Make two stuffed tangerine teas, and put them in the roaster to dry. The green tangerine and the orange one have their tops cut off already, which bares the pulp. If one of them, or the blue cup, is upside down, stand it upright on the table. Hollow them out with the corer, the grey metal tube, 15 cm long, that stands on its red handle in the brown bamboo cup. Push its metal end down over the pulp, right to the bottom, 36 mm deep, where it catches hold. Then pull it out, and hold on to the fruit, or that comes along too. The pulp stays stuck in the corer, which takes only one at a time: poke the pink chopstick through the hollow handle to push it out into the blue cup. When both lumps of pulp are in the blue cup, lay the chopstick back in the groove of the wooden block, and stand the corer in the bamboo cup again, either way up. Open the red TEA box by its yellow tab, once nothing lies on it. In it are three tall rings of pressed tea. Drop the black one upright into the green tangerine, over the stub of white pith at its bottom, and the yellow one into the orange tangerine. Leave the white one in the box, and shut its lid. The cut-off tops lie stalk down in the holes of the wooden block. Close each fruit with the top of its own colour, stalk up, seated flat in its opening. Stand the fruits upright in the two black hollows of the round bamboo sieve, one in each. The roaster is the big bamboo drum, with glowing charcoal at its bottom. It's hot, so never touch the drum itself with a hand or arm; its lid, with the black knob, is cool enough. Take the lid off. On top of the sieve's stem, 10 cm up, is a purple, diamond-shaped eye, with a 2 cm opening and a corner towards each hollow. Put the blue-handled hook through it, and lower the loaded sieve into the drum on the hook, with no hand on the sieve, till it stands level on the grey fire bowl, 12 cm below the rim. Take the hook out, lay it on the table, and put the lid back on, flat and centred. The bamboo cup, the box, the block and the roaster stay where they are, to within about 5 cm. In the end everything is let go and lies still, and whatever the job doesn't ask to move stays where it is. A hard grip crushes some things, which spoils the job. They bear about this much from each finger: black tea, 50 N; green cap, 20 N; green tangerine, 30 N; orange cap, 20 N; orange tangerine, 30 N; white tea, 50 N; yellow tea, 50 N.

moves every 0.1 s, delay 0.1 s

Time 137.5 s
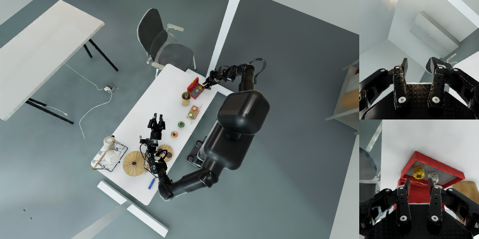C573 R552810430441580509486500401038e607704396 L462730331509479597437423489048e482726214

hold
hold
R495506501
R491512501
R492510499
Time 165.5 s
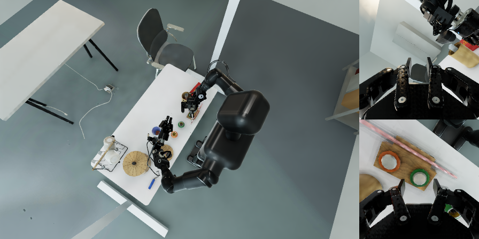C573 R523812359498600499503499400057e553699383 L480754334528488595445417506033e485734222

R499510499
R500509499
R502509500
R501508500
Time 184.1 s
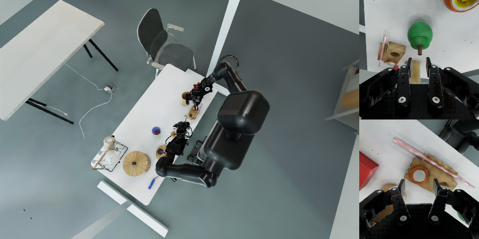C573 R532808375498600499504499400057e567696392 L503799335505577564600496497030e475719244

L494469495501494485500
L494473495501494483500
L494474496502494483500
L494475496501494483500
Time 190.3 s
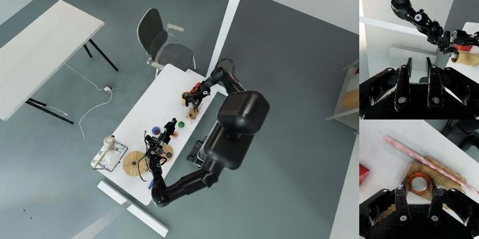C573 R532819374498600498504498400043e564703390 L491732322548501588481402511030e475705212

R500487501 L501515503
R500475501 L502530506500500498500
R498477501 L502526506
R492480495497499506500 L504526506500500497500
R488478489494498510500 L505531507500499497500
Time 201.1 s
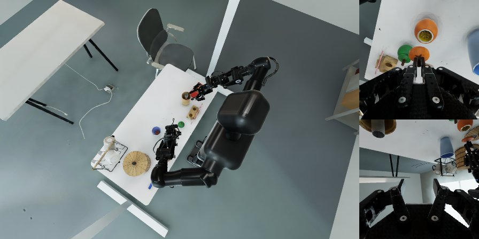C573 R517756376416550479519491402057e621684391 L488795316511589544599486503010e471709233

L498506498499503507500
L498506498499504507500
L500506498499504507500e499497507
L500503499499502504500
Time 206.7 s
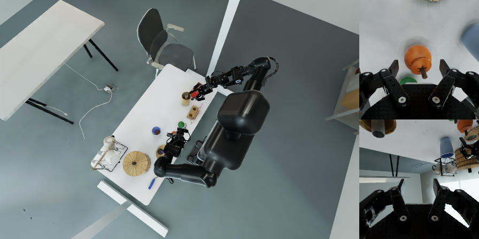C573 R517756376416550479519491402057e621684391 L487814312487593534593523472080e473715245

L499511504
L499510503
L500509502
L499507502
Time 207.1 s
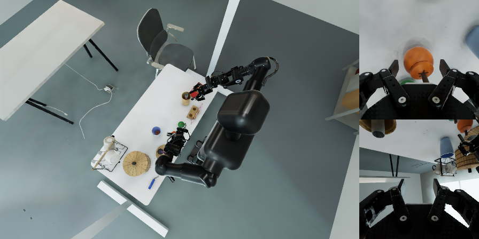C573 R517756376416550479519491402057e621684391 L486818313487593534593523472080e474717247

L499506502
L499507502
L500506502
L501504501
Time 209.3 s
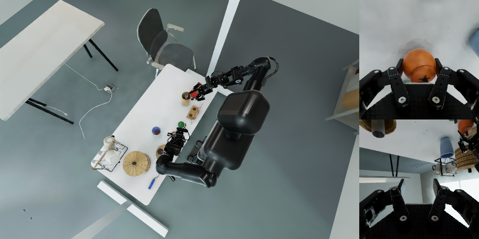C573 R517756376416550479519491402057e621684391 L486818314488593534593523472062e474717247

L471468480501511501500
L459469473500512502500
L458469473500513502500
L460473477500511503500
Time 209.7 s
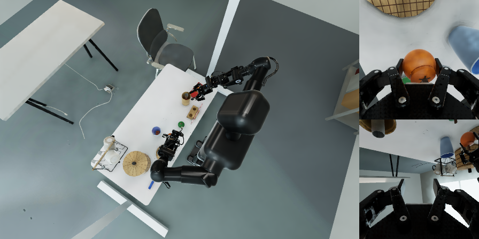C573 R517756376416550479519491402057e621684391 L477807306494593536587522457062e470703239

L464478481500509503500
L469481484501508502500
L467484485501509502500
L465487485500511502500
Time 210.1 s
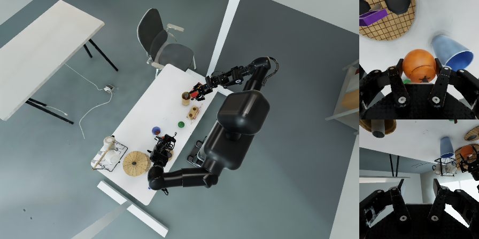C573 R517756376416550479519491402057e621684391 L465799298498593537579524444062e470693232

L465489487500510503500
L468496484500511502500e500491506
L470503479499513502500e499496510
L476502485499510502500
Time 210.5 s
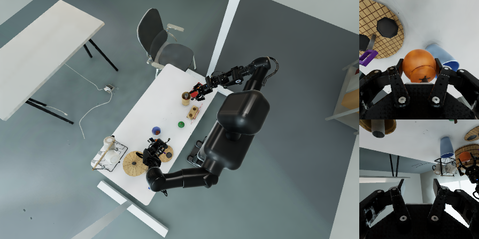C573 R517756376416550479519491402057e621684391 L452797291502593537568525431062e470690231

L491509484500511500500
L502520476500515498500
L503518478499510498500e499506512
L508517486499505498500e499503516
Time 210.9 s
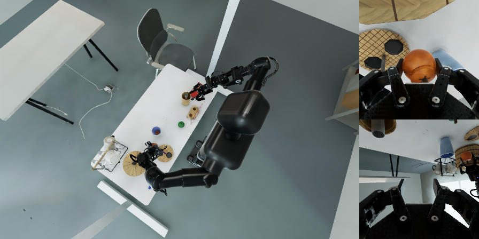C573 R517756376416550479519491402057e621684391 L448801283509593536555525420062e470692233

L512515496500506499500
L513516495500505498500
L511514493499503498500
L508512496e500505510
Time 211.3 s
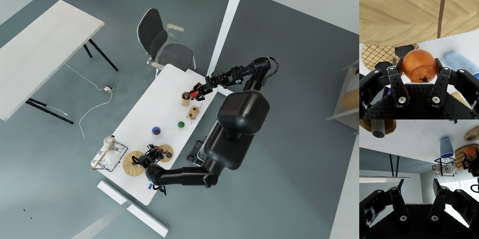C573 R517756376416550479519491402057e621684391 L452807280513593534550524417062e469695237

L507511498e500504512
L505509501
L504507502
L504507499
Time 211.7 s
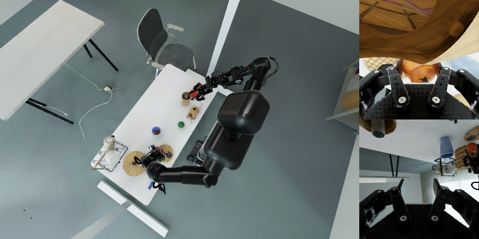C573 R517756376416550479519491402057e621684391 L454811279514593534549523416062e469697239

L505507498
L504508498e501503509
L504507499e501502511
L503503502
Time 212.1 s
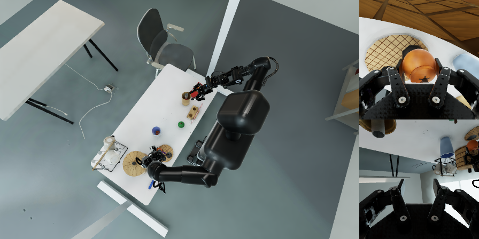C573 R517756376416550479519491402057e621684391 L455814277514593534550523416062e470698241

L500499503
hold
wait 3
L502504500
L504507499
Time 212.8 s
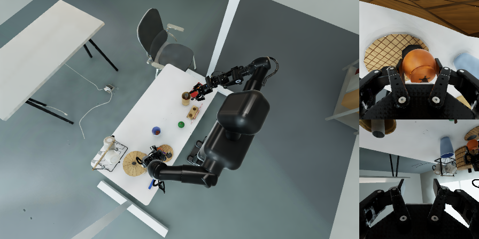C573 R517756376416550479519491402057e621684391 L456815278514593534549523416062e470698242

L504508498
L503508498
L503508499
L503507499
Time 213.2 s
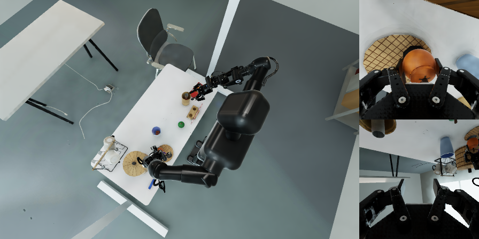C573 R517756376416550479519491402057e621684391 L457817278514593534549523416062e470700243

L501507499e501505508
L501507500e501506508
L502505501
L502502501
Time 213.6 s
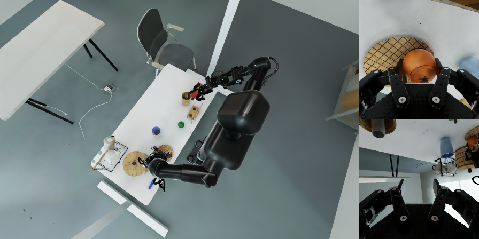C573 R517756376416550479519491402057e621684391 L457819277514593534549523416062e470702244

hold
hold
L501500500500500500515
L501500500500500500515
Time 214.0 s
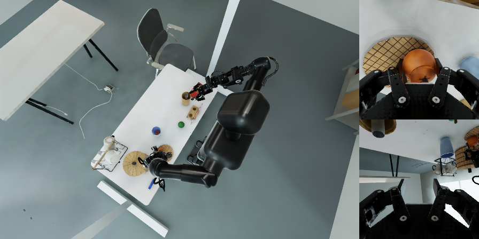C573 R517756376416550479519491402057e621684391 L457820277514593534549523416063e470703245

L501500500500500500511
hold
hold
hold
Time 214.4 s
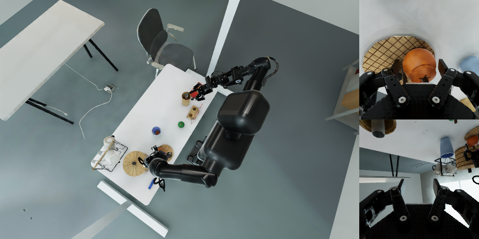C573 R517756376416550479519491402057e621684391 L457820278514593534549523416076e470701244

hold
L498484496
L496468491
L496458488500498499505
L501456488500496498505
L517457494499491495500
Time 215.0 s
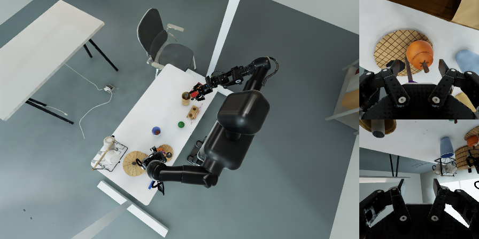C573 R517756376416550479519491402057e621684391 L458808274515593533551522416079e470691241

L530458499498486492500
L532472513498487492500
L525486522499489495500
L526494527499491495500
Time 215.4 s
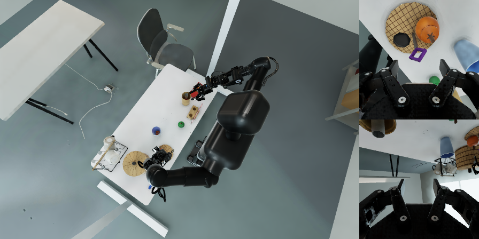C573 R517756376416550479519491402057e621684391 L468795275518593533567513427080e472678237

L517497515500495496500
L514502518500496497500
L515506525499493497500
L521507531499492497500
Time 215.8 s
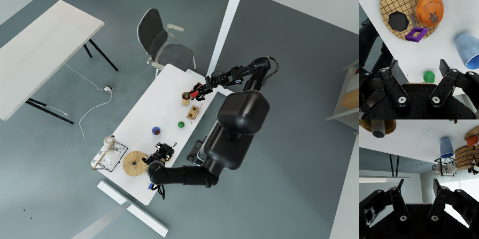C573 R517756376416550479519491402057e621684391 L475794284519592535575510434080e472677240

L515506518499495498500
L515507519500496497500
L515509525499493497500
L518510531499493497500
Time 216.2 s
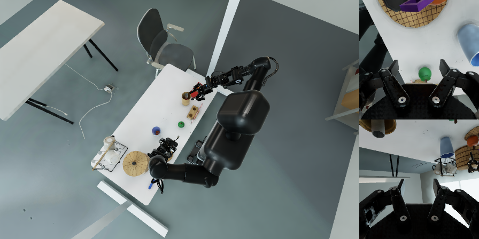C573 R517756376416550479519491402057e621684391 L481797294518591536581507442080e472679246

L512508519499497498500
L512508519500496499500
L513510526500493498500
L518511531499493497500
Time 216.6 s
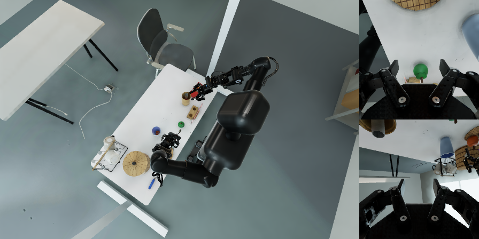C573 R517756376416550479519491402057e621684391 L486799304517591538586505449080e473683253

L511508519499496498500
L513508520500496499500
L514509526499493498500
L519510529499494497500
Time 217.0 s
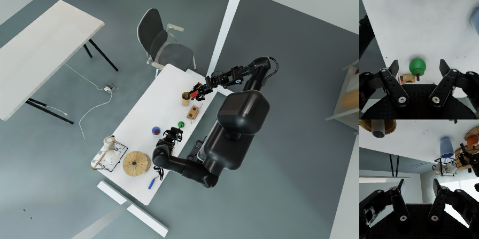C573 R517756376416550479519491402057e621684391 L491802314516591539590502457080e474688259

L512508519500496499500e502515508
L511507516500496499500e501515505
L509506515499495499500
L509505515499496499500
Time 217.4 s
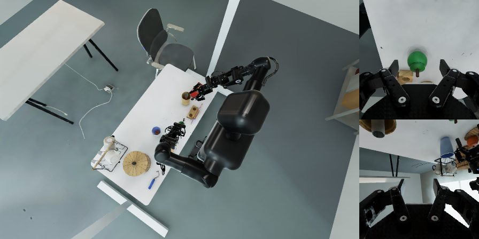C573 R517756376416550479519491402057e621684391 L496805323514591539593501464080e476694263

L508505512500497499500
L506504509
L506504507500498499500e500511499
L505503507e499512497
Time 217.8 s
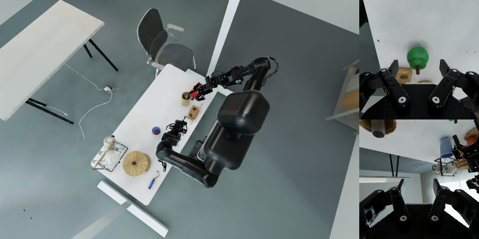C573 R517756376416550479519491402057e621684391 L498806328514591540595500468080e477697266

L504504505499498499500
L502503505499498499500
L504502506500498499500
L503502504
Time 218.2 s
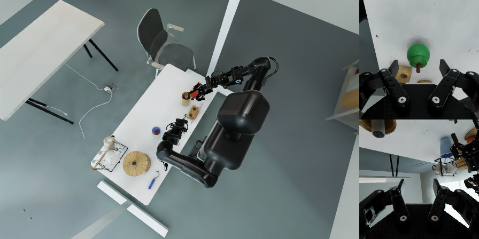C573 R517756376416550479519491402057e621684391 L500807330513591540595499470080e477700266

L502502501e499507496
Le498506495
L499502498
L499501499
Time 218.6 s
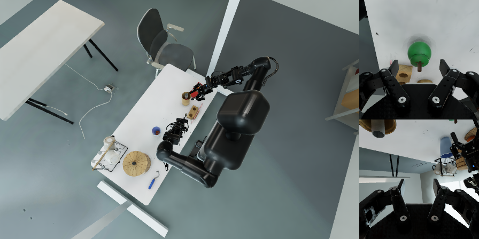C573 R517756376416550479519491402057e621684391 L500807331514591540596498471080e477701266

hold
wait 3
L501509503
L502517507
L505521509
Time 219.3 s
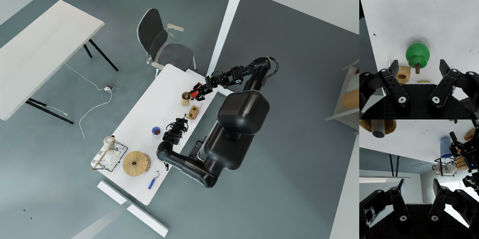C573 R517756376416550479519491402057e621684391 L500809332513591540596499472080e478703266

L506519509
L505513506e504518500
L505510504e503517497
L504511503
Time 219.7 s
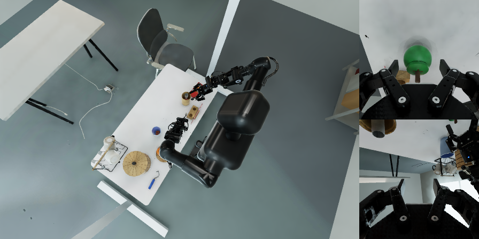C573 R517756376416550479519491402057e621684391 L501815335513591540596499471080e480710268

L503510503
L504508504
L503506503
L503506502e502512496
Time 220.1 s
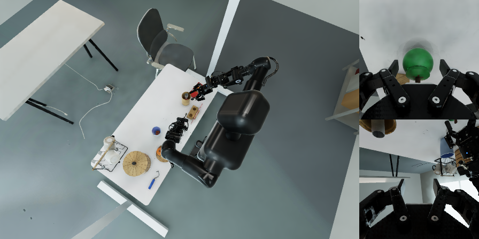C573 R517756376416550479519491402057e621684391 L501819336513591540596498472080e482714268

L503506503e503514495
L502506500
L501504500
L502502501
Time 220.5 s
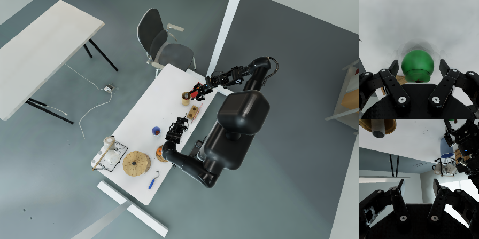C573 R517756376416550479519491402057e621684391 L501821337513591540596499471080e482717267

L502501501500500500494
L502501501500500500494
L502500501500500500488
L502500501500500500488
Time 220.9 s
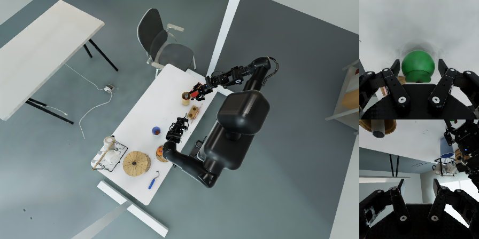C573 R517756376416550479519491402057e621684391 L502821337513591540596499472072e483718268

L501500501500500500488
L502500501500500500489
L501500500500500500492
L500500500500500500494
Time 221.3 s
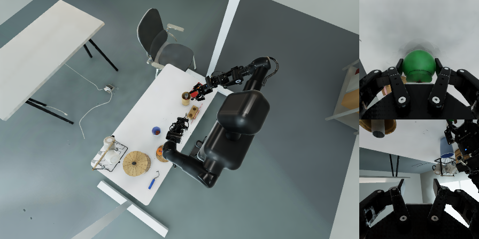C573 R517756376416550479519491402057e621684391 L502821337513591540596499472062e483717268

L500500500500500500494
L500500500500500500494
L500500500500500500504
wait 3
L500486498
L500473495
L494477483501495500500
L490490470501490499500
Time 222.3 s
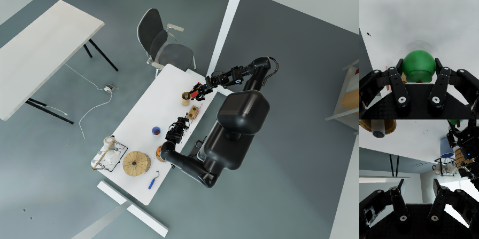C573 R517756376416550479519491402057e621684391 L503815335513591540596498473062e480714265

L491497464500489498500
L493498463500490498500
L494498463500489499500e490501462
L494499462500489499500e493502462
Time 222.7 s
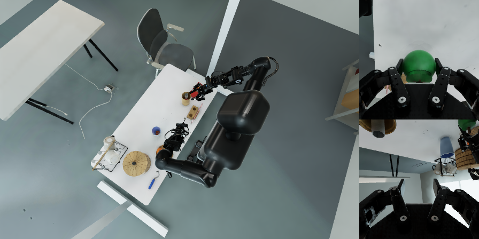C573 R517756376416550479519491402057e621684391 L500813322509590542599497486062e474712253

L495498462500489498500
L494497461499489499500
L495497461499489499500
L495497462500488499500
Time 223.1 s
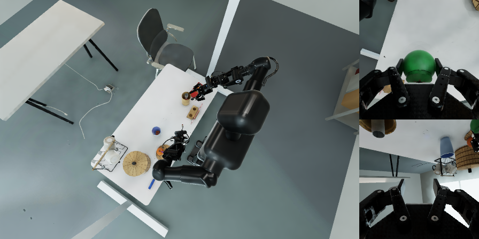C573 R517756376416550479519491402057e621684391 L498812307504590543600495501062e472712239

L494496462499488499500
L494496462499489499500
L492495463499488500500
L491495461499487501500
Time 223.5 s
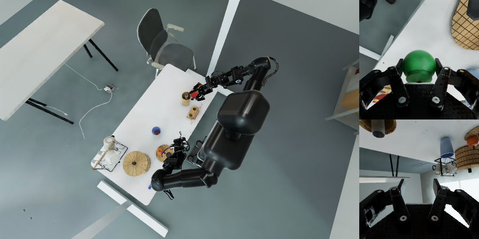C573 R517756376416550479519491402057e621684391 L496811293498591542598494516062e472709227

L491494463499488500500
L487494464499488500500
L480492466499487502500
L479492467499488502500
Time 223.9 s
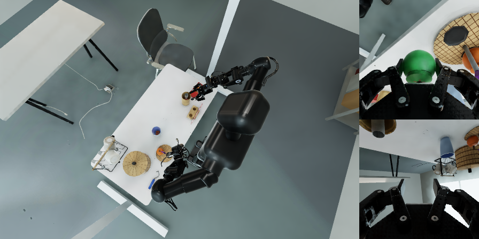C573 R517756376416550479519491402057e621684391 L491808279491591541594495533062e474706215

L477498474499490502500
L476503481500492502500
L477505486500493502500
L483504489499495502500
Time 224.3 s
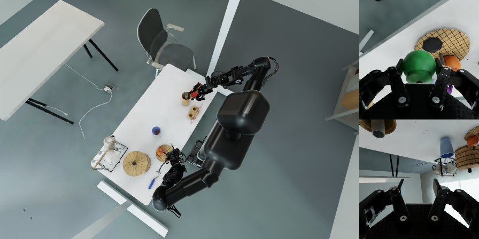C573 R517756376416550479519491402057e621684391 L482808271484591539590497544062e476702208

L490506496
L493509500
L495509502
L496508502
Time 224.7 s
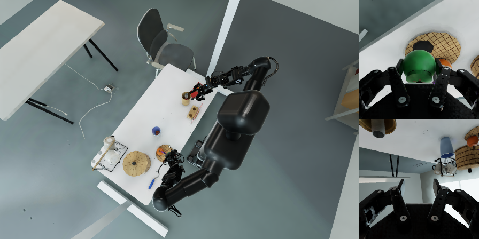C573 R517756376416550479519491402057e621684391 L478810269481591537588499547062e476703208

L496507503
L496507502
L496506502
L496506502
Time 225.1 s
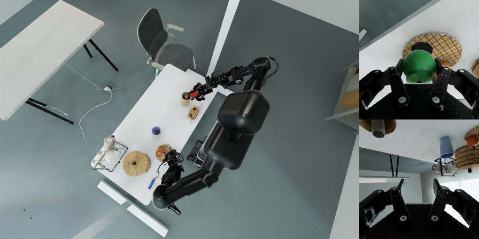C573 R517756376416550479519491402057e621684391 L477813269481591537588499547062e476705210

L497503502
hold
hold
hold
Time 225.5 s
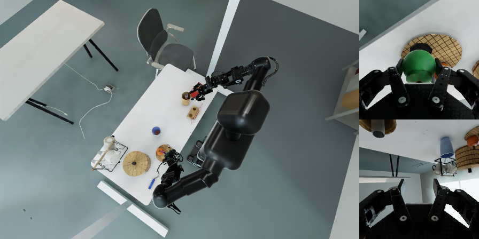C573 R517756376416550479519491402057e621684391 L476815269481591537588499547062e476706210

L498504501
L497507502
L497508501
L497507502
L498504501
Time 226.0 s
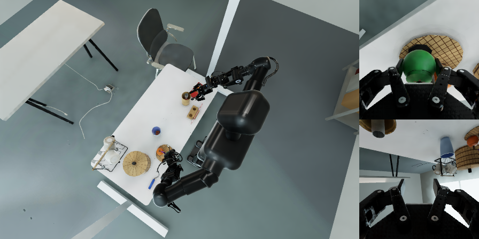C573 R517756376416550479519491402057e621684391 L475817270481591537588499547062e476707211

L500504501
L500506500
L500507500
L500504500
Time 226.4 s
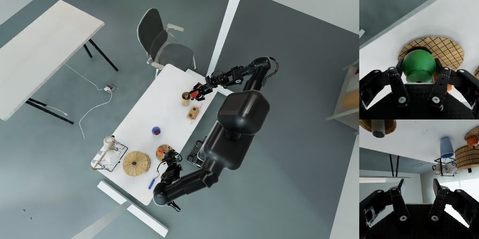C573 R517756376416550479519491402057e621684391 L475819270481591537588499548062e475709212

hold
hold
hold
L500500500500500500515
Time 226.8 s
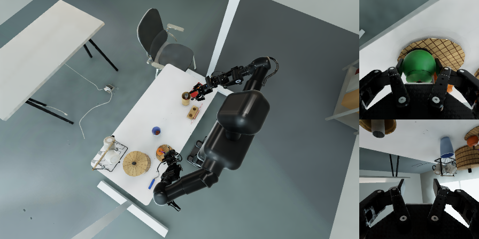C573 R517756376416550479519491402057e621684391 L475820270481591537588499547062e475709213

L500500500500500500515
L500500500500500500511
hold
hold
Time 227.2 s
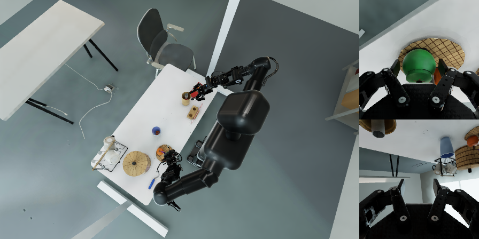C573 R517756376416550479519491402057e621684391 L475820270481591538588499547076e476709212

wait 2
L503484495
L505469491
L500459487501499501494
L495457486501498501494
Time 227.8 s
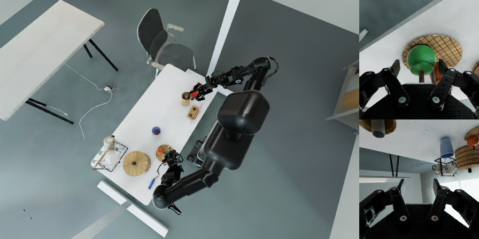C573 R517756376416550479519491402057e621684391 L477812268482591538588498547075e477703208

L481455485503496502488
L468454486505495504488
L457457484505493506488
L454460484505493506493
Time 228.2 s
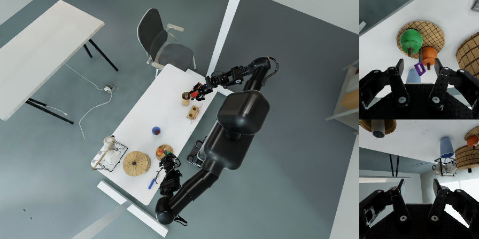C573 R517756376416550479519491402057e621684391 L470795264479588542586497550060e483690197

L451464482505493506500
L448467481505492506500
L454475483504493505500
L461481485504495504500
